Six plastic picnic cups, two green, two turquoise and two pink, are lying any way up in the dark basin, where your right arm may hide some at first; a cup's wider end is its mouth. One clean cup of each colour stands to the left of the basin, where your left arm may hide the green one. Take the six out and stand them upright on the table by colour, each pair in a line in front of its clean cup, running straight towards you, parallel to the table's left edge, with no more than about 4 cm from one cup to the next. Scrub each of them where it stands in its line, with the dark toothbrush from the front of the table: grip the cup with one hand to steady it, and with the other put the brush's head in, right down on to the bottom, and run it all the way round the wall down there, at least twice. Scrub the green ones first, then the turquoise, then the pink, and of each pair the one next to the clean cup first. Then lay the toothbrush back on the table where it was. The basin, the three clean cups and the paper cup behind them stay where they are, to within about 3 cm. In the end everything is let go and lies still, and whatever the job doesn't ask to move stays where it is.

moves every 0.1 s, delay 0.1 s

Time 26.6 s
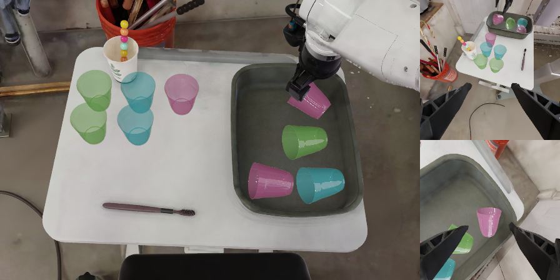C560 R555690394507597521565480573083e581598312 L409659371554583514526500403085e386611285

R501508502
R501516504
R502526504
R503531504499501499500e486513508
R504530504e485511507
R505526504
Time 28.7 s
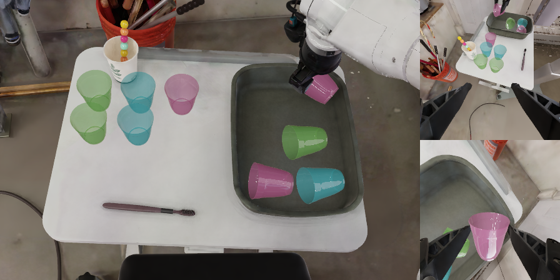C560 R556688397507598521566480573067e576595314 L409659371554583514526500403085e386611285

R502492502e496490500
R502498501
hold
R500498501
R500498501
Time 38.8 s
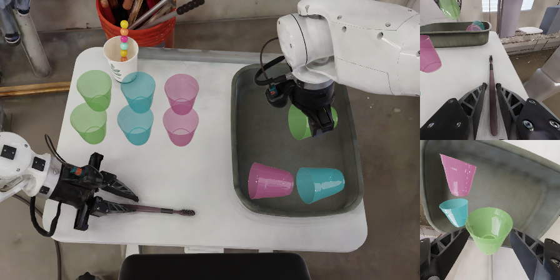C560 R551688368517598505474500597063e583587309 L466710332580560494490502401024e387631275

L501503499
L501504498
L501504498
L501504499
L501504499
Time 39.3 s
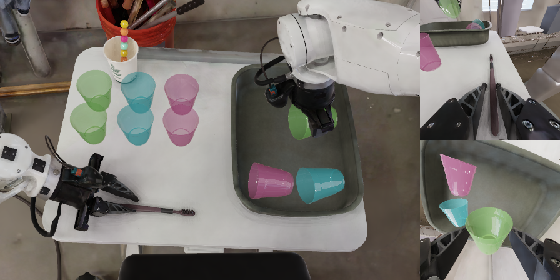C560 R551688368517598505474500597063e583587309 L466712333580560494490503400024e387632275

L501504498
L501504498
L500500500
hold
hold
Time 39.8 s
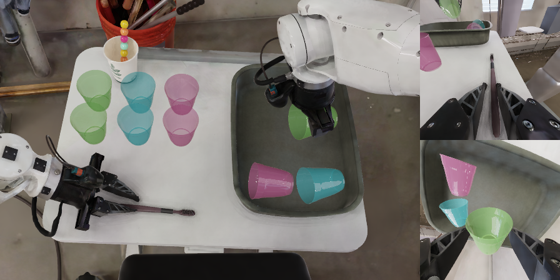C560 R551688368517598505474500597063e583587309 L467712333580559494490502401024e387632276

hold
hold
L501500498500500500477
L501500497500500500477
L501484497500500500489
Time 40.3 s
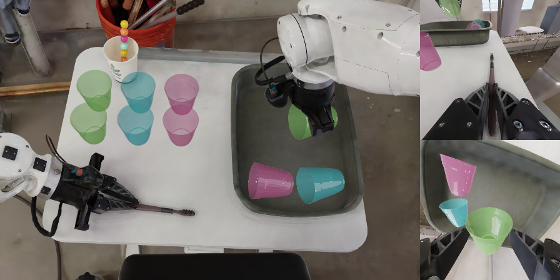C560 R551688368517598505474500597063e583587309 L466712333580560494490502400012e386631275

L501469498500500500489
L501454502503500500489
L500449503504500502490
L499452506509499506490
L498457510514498508490
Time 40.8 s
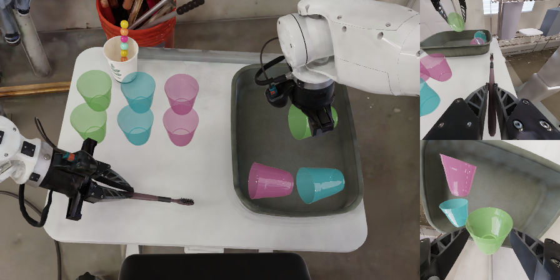C560 R551688368517598505474500597063e583587309 L466692333577564498492507401012e382622270

L497467512519498512490
L496474515522497515490
L498476514524499515490
L497477515525500515490
L497477515526501515490
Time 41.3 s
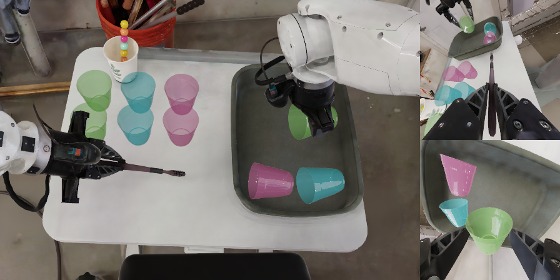C560 R551688368517598505474500597063e583587309 L462680342557577530490543410012e378613262

L497477515526503515490
R486493498502504505490 L496477515526504515490
R472486496503507511490 L496478516527505514490
R455483495505509516490 L495480514527508514490
R447484495506511519490 L493484512525509514490
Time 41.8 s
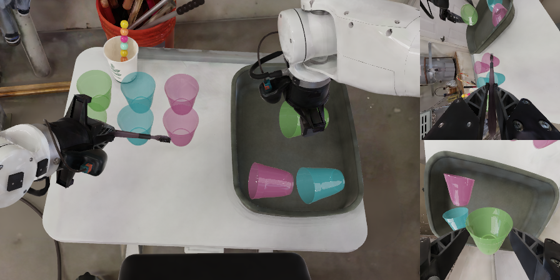C560 R541683367504600508485493599063e586588307 L458668353540565564467576444012e377608257

R440489491506511521490 L490486511524513514490
R437494490506513521490 L489488511524516514490
R434498488506513522490 L484490512524516515490
R433501487506512522490e510546500 L483492512523517515490
R434503486506512522490 L481493512521519515490
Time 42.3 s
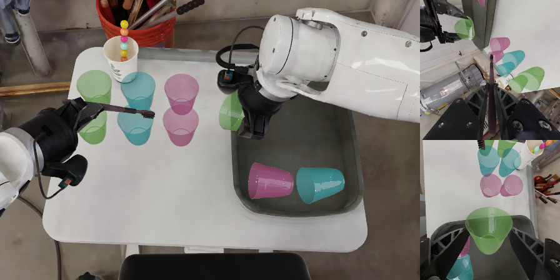C560 R510679365471592525516478596063e592601305 L453659360547542578436577497012e377604252

R432503485505512523490 L479494512520520515490
R432503484505512523490 L477494512518521516490
R432503484505512522490 L476496511515522517490
R431503482505512522490e475546505 L475494513513523517490
R431503483505512523490e468545504 L475494514512524517490
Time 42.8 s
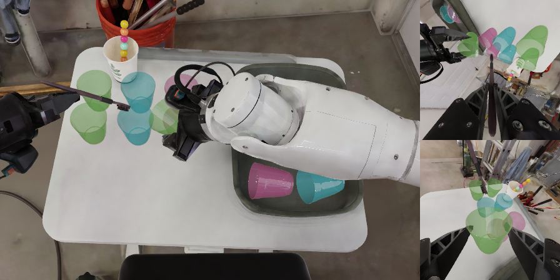C560 R476678362447570548548479585063e586627306 L443656364568536564428549549012e377605253

R434509483505511522490 L475493514513524517490
R435515483504512522490 L475493514512524517490
R443524484503512520490 L476493514510523518490
R448532484503510518490 L477491515509522518490
R462538488502508513490e461541478 L478490514506522518490
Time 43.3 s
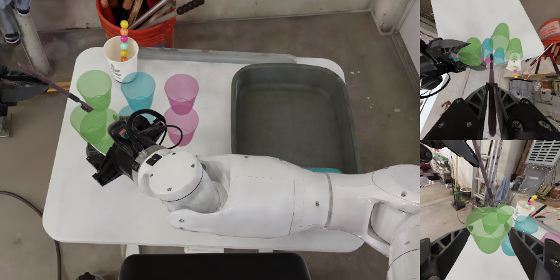C560 R446683358438539568572493569063e568649304 L431656369577552537449515585012e380612267

R472541489501506509490e468534477 L479490513504522519490
R485535493499503505490 L481490513503520519490
R492529494499501502490 L483491512503518518490
R497517499 L487492510502515514490
R497513496 L490493508501512511490
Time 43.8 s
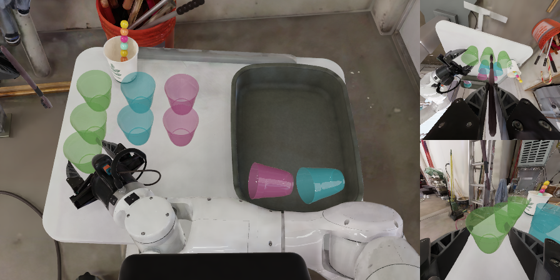C560 R439697356439533572576499565063e557660297 L421654372566573515478499598012e386612284

R498505497500499500516 L493496505501506507490
R498502497500499500516 L496497502500501503490
R498500498500500500513
R499500499
R498500498
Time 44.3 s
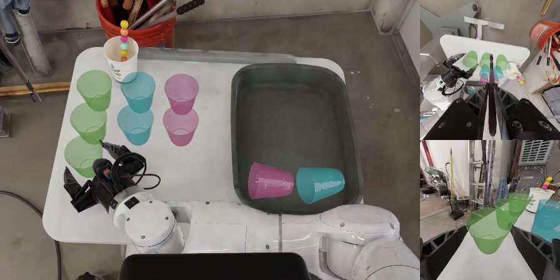C560 R439699356439533572576499565077e556660297 L419652374561578511485497599012e389605290

R498500498
hold
hold
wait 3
R511495490499499500500
R522490479
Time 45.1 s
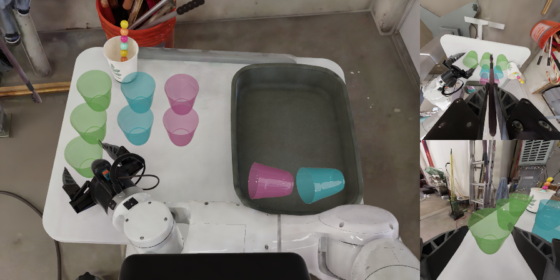C560 R440699354439533571576499565077e560659297 L419652374561578511486497599012e389605290

R537489476498495495500
R546489476496491491500
R558487489495487487500
R563489496494484484500e565458495
R570488506494483481507e560452493
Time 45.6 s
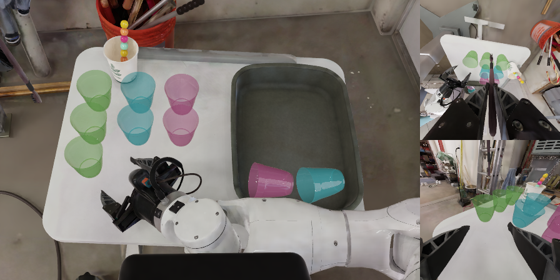C560 R464696343435553554560493580077e583647296 L419652374561578511486497599012e389605290

R570489508493482480507
R570488512494482479500
R569489512495483479500
R569490511496483478500
R569492511495483476500
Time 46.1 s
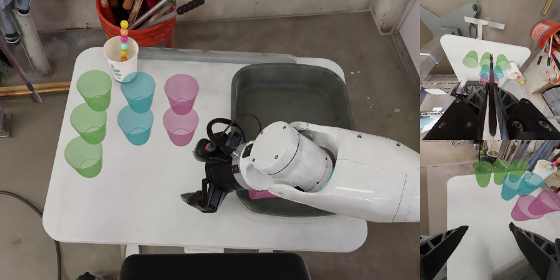C560 R499695343447582522524490597083e602623294 L419652374561578511486497599012e389605290

R567492511495484476500
R566492511496485476500
R565492509494484477500
R565492508493484478500
R564493509491485482500e493480506
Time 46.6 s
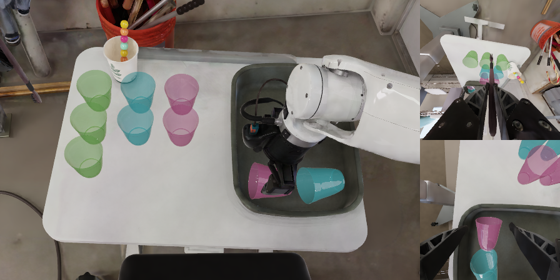C560 R532693345483599498489500599083e602605297 L419652374561578511486497599012e389605290

R560494507489485487500e493487506
R549496506489489492500
R541497505489491495500
R522498503494496498500
R507499503
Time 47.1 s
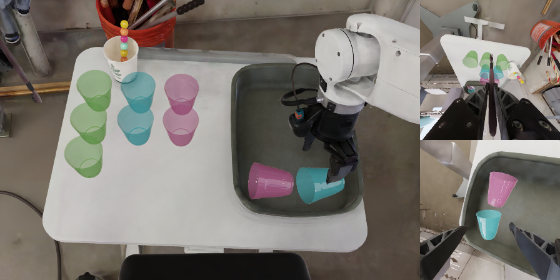C560 R555691346499598478471521594083e599600300 L419652374561578511486497599012e389605290

hold
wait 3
R500507499
R500516497
R501526492
R500530490
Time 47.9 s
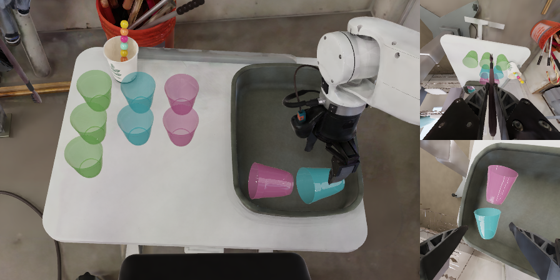C560 R555696346499598479472519594083e598601301 L419652374561578511486497599012e389605290

R500528490e497506504
R501525492e496504504
R501518494
R500513496
R500507498500500500460
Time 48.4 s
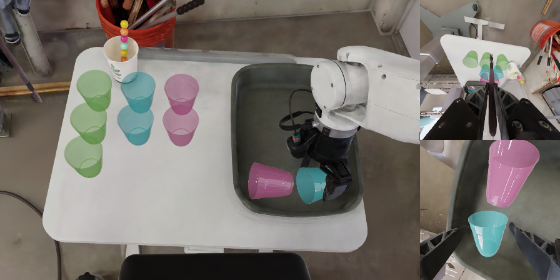C560 R555707343499598479472520594083e598604302 L419652374561578511486497599012e389605290

R500503499500500499460
R500501499500500499460
R500501499499500500460
R500500499499500500460
R500501499500500500460
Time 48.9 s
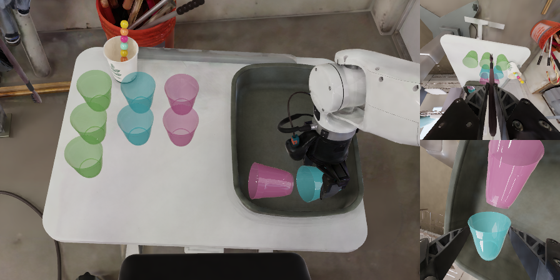C560 R555707343499598479472520594066e598604301 L419652374561578511486497599012e389605290

R500487499
R500473499
R500463502
R499460504
R499463504
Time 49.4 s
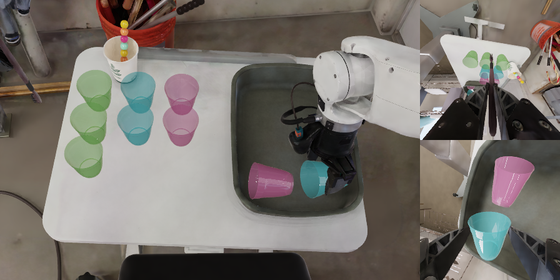C560 R555695342500597478472521594066e599600300 L419652374561578511486497599012e389605290

R499467503
R500480502e500486497
R500492502e498490500
R501499501
hold
